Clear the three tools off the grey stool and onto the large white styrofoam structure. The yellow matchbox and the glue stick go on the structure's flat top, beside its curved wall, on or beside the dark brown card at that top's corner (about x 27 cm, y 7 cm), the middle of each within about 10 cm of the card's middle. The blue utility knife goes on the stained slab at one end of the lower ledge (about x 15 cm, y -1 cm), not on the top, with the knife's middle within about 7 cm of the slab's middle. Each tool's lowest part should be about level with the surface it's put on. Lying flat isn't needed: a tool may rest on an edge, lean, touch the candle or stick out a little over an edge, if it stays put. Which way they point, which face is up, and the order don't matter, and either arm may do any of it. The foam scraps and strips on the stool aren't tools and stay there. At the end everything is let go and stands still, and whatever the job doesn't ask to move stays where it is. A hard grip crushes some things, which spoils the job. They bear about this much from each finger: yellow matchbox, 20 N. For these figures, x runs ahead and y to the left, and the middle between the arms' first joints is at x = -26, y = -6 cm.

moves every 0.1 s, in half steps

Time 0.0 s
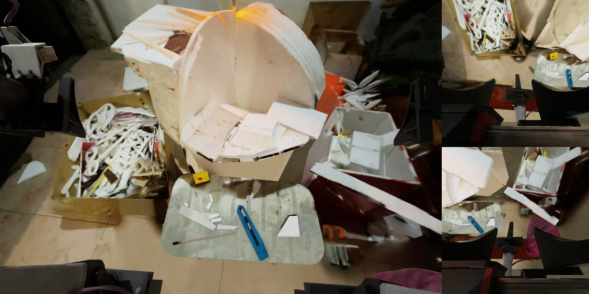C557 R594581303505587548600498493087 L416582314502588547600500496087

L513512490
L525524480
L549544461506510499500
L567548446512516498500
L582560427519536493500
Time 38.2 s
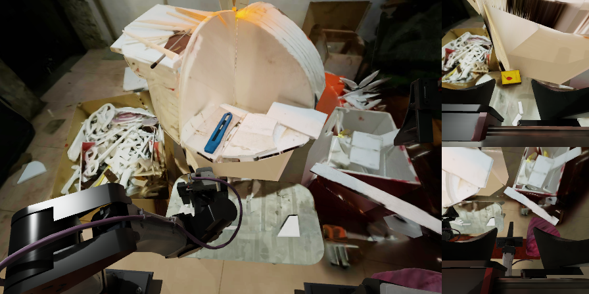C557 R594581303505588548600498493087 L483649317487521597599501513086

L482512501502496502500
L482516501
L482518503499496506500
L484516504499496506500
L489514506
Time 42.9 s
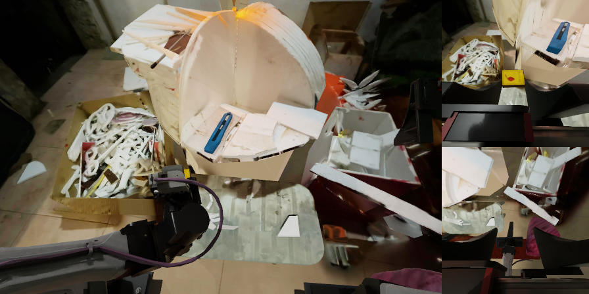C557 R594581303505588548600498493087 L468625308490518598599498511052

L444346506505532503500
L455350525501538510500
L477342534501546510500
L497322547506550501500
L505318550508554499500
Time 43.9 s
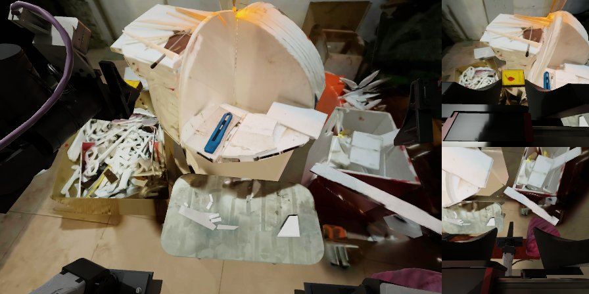C557 R594581303505588548600498493087 L449567335522519596597500477052

L544390619512548498500
L546424623510538499500
L544452621508528499500
L539470603508520501500
L531474590510514501500
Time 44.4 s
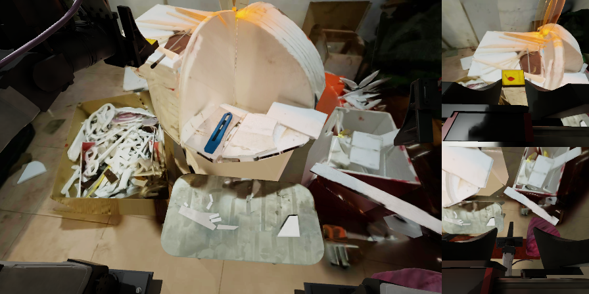C557 R594581303505588548600498493087 L456562363538520591592498462052

L521470564512508500500
L515468546514506498500
L509464523514506498500
L507460509512504498500
L506460501510504499500
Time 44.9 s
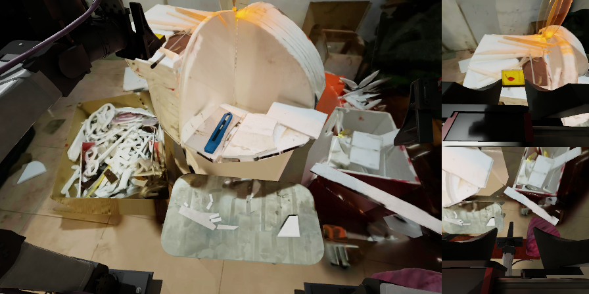C557 R594581303505588548600498493087 L457563371539519590592499461052

L506460499512504498500
L506466499510504499500
L506468499508504499500
L506470499508504499500
L506468499508504499500
L506468499508504499500
L506468499508504499500
L506470499508504499500
L506470499508504499500
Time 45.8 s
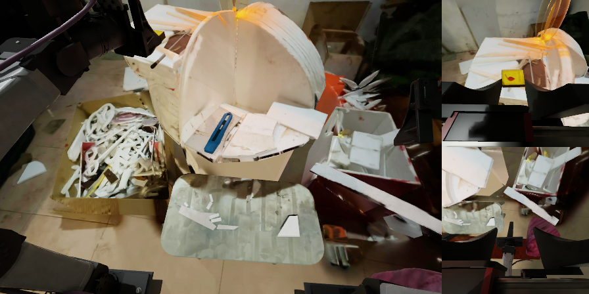C557 R594581303505588548600498493087 L457561371539517590592499460052

L506476499508504499500
L504478499506504499500
L504478499506502499500
L504478499506502501500
L502478500506502501500
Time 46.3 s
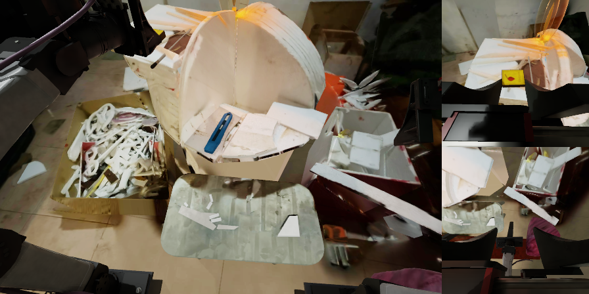C557 R594581303505588548600498493087 L458561371540517590591499460052

L502478500506502499500
L502480500
L504482499
L502482500
L502482500
L502482500
L504482499
L502482500
L503488504
L503494506502502500500
L503498508
L503504510
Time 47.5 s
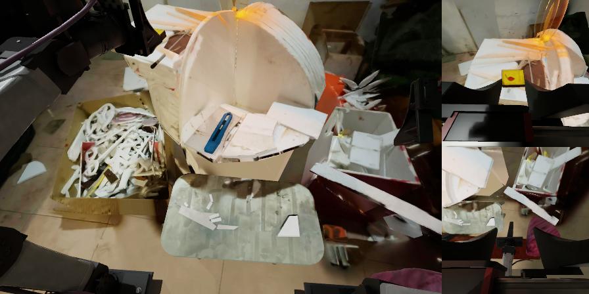C557 R594581303505588548600498493087 L458561371540517590591499459052

L503504510500500500500
L503504510
L503508510498500500500
L503508510
L503506510498500500500
